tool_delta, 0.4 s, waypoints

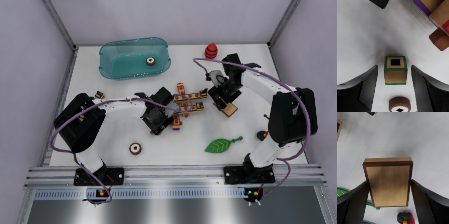R 245 797 471, -17 97 18, 74 0 67, 63. L -66 853 373, 19 97 16, 65 -1 -76, 53. Camera 872, -1 88 48, 100 1 0

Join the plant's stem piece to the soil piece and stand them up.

R500500500501500500486 L499501504501500500499
